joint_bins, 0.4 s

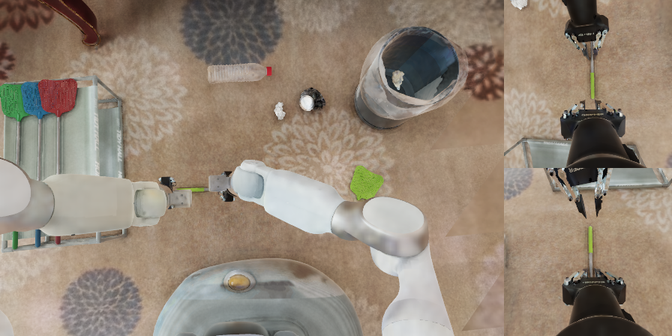R joints -10 77 -72 58 29 -23 -24, 392 62 14, 1 36 -93, 100 -1 1, 19. L joints -27 -70 129 -89 -71 15 -10, 393 196 74, 19 -1 -98, -98 1 -19, 26. Camera 309 -32 1063, 14 -2 -99, -4 -100 1

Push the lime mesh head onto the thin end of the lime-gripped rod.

131 123 129 137 128 123 128 51 129 127 125 129 128 128 130 67
